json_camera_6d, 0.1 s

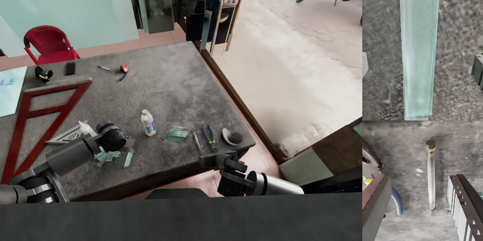R 140 176 768, -11 13 99, -98 15 -13, 30. L -284 172 838, 0 50 87, 99 11 -6, 59. Base. Camera 849, 2 -55 -83
{"right": {"position": [0.140, 0.176, 0.768], "rotation": [0.168, 0.979, -0.113, -0.980, 0.153, -0.126], "gripper": 0.030}, "left": {"position": [-0.284, 0.172, 0.838], "rotation": [0.122, -0.859, 0.498, 0.993, 0.105, -0.061], "gripper": 0.059}, "base": [0.000, 0.000, 0.000]}

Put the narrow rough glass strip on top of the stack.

{"right": {"position": [0.140, 0.176, 0.768], "rotation": [0.169, 0.979, -0.113, -0.980, 0.154, -0.127], "gripper": 0.030}, "left": {"position": [-0.285, 0.156, 0.811], "rotation": [0.150, -0.906, 0.397, 0.988, 0.127, -0.084], "gripper": 0.060}, "base": [0.000, 0.000, -0.002]}
